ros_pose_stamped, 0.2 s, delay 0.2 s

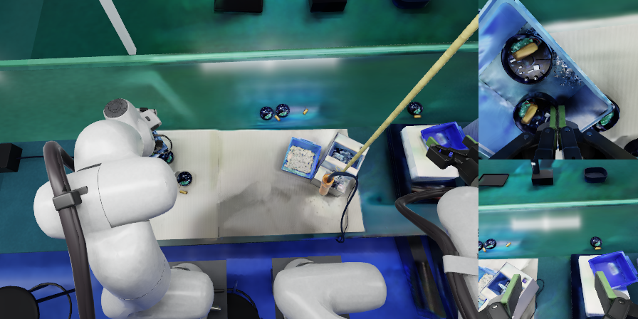R 351 -542 380, 83 1 -56, 1 -100 -1, 91. L 482 338 35, 0 1 -100, -7 -100 -1, 5. Camera 63 -5 1114, 33 0 -95, -3 -100 -2
right_pose: {position: {x: 0.3508, y: -0.5423, z: 0.3803}, orientation: {x: -0.882, y: 0.001, z: -0.471, w: 0.007}}
right_gripper: {position: 0.0906}
left_pose: {position: {x: 0.4816, y: 0.3377, z: 0.0350}, orientation: {x: -0.999, y: 0.034, z: 0.001, w: 0.006}}
left_gripper: {position: 0.0049}

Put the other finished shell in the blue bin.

left_pose: {position: {x: 0.4887, y: 0.3407, z: 0.0241}, orientation: {x: -0.999, y: 0.040, z: 0.002, w: 0.001}}
left_gripper: {position: 0.0002}
